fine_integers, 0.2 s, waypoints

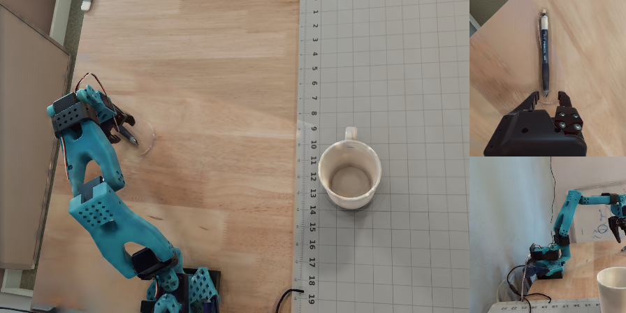R 230 127 42, 7 4 -100, 79 -61 3, 28. Camera 7 -250 742, 25 25 -94, 9 -97 -23
23037,12711,4223,-28132,-13852,-1265,2833

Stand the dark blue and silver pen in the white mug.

23133,12735,2711,-28113,-13891,-1271,2868
